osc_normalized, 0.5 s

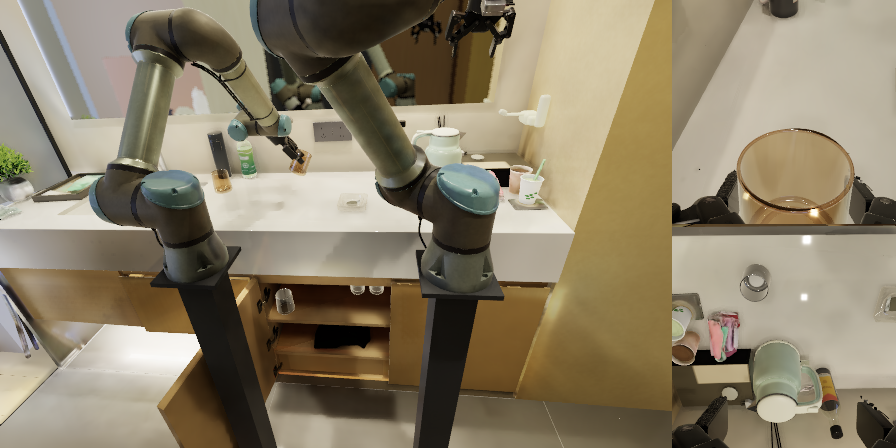R 374 -372 508, 47 2 -88, 1 100 3, 88. L 690 190 132, 17 -59 -79, -97 -23 -5, 72. Camera -611 -147 574, 86 14 -50, 13 -99 -6

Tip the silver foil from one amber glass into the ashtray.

[0.000, 0.000, 0.000, 0.000, 0.000, 0.000, -1.00, 0.187, 0.210, -0.265, -0.571, -0.080, 0.040, 0.27]
